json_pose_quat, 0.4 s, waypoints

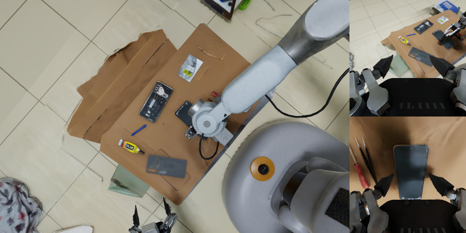R 412 -13 11, -1 0 -100, 16 99 0, 90. L 417 306 162, 57 -45 -68, -61 -79 0, 92. Camera 476 66 966, 3 -5 -100, -83 -55 0
{"right": {"position": [0.412, -0.013, 0.011], "rotation": [0.003, -0.080, -0.997, -0.001], "gripper": 0.090}, "left": {"position": [0.417, 0.306, 0.162], "rotation": [0.130, 0.868, -0.297, 0.375], "gripper": 0.092}}

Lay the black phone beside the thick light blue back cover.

{"right": {"position": [0.411, -0.013, 0.010], "rotation": [0.005, -0.082, -0.997, 0.001], "gripper": 0.064}, "left": {"position": [0.416, 0.306, 0.161], "rotation": [0.131, 0.868, -0.296, 0.376]}}
